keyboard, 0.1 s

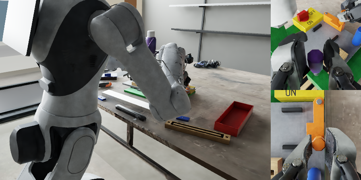R 262 360 1012, 40 76 50, 77 1 -63, 16. L 112 292 1067, 97 22 10, 10 0 -100, 19. Camera 445, 0 36 93, 100 0 0

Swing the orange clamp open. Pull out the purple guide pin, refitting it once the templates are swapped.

R> d7 s7 x6 L> r8 x6
